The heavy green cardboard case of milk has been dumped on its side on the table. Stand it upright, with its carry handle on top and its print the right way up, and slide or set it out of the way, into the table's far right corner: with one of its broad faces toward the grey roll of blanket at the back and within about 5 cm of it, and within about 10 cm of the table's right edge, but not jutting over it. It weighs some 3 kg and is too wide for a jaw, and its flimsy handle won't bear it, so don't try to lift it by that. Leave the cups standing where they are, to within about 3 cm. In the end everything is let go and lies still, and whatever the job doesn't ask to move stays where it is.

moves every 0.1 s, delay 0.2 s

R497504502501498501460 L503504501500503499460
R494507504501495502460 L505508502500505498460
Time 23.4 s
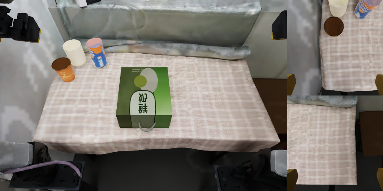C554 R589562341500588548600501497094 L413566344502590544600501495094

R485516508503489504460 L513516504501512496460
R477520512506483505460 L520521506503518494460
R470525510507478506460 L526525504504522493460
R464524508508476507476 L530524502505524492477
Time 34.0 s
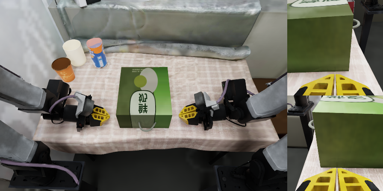C554 R527626319403525502501494600000 L466628319596527502500507400000

R497495498501497502500 L502492501501502496500
R497496497500497502500 L502492501502502496500
R497495498501497502500 L503492503503501496500
R497494499502497502500 L503491504503501496500
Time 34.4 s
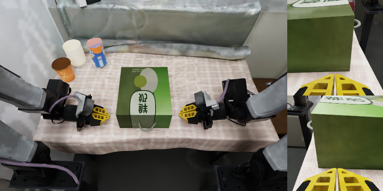C554 R527625319403525502501493600000 L466628319596527502500507400000

R497494499502497503500 L502492502501501496500
R497494500502498503500 L502492500500502496500
R497494500502498503500 L502492500501502496500
R497495498500497502500 L502492503503502496500
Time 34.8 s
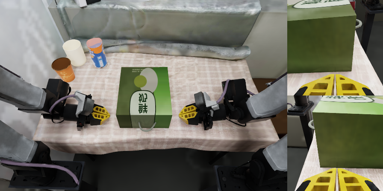C554 R527625320403524503501492600000 L466628319596527502500507400000

R497496497499497502500 L503491504503501496500
R497495498501497502500 L503491504503501496500
R497494500502498503500 L502492503502501496500
R497494500502498503500 L502492501501502496500
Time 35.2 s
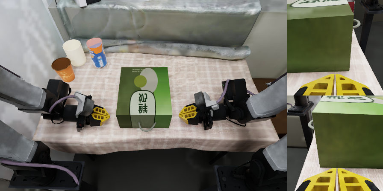C554 R527626319403525502501493600000 L466628320596527502500508400000

R497495499501497502500 L502492501502502496500
R497496497500497502500 L502492503503501496500
R497495498501497502500 L503491504503501496500
R497494500502498503500 L503492503502501496500
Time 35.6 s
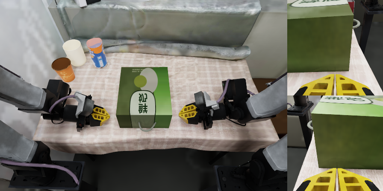C554 R527626319403525502501494600000 L466628319596527502500507400000

R497494500502497503500 L502492502501501496500
R497495499501497502500 L502492501501502496500
R497495498500497502500 L502492501502502496500
R497494500502498503500 L502492502503502496500
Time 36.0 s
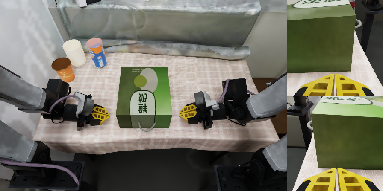C554 R527626319403525502501494600000 L466628319596527502500507400000

R497493500503498503500 L503491503503501496500
R497495499501497502500 L503491504503501496500
R497496497499497502500 L502492502502501496500
R497495498501497502500 L502492501501502496500
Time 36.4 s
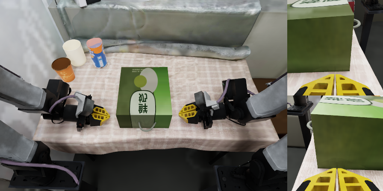C554 R527625319403525502501492600000 L466628320596527502500508400000

R497494500502498503500 L502492501501502496500
R497494500502498503500 L502492502503502496500
R497494499501497502500 L503491504504501496500
R497496497500497502500 L503491504503501496500
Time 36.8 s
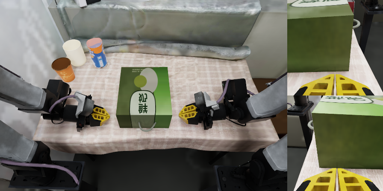C554 R527625320403524503501492600000 L466628319596527502500507400000

R497495499501497502500 L502492502502501496500
R497493500503498503500 L502492501501502496500
R497493500503498503500 L502492501501502496500
R497494499502497503500 L502492502502501496500
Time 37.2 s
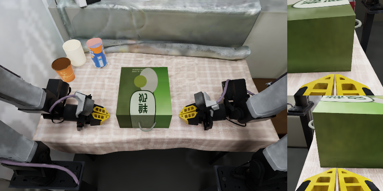C554 R527625319403525502501492600000 L466628319596527502500507400000

R497496497500497502500 L503491504503501496500
R497496497500497502500 L503491503502501496500
R497495498500497502500 L502492502502501496500
R497495498501497502500 L502492501502502496500
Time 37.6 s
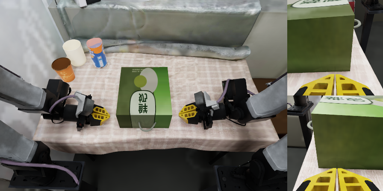C554 R527625319403525502501493600000 L466628320596527502500507400000

R497494500502498503500 L502492501502502496500
R497494500502498503500 L502492502503502496500
R497495499501497502500 L503491503503501496500
R497496497499497502500 L503491503503501496500
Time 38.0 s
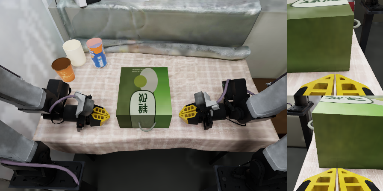C554 R527625320403524503501491600000 L466628319596527502500507400000

R497495498501497502500 L502492502502501496500
R497494500502498503500 L502492500501502496500
R497494500502498503500 L502492501501502496500
R497495499501497502500 L502492502502502496500
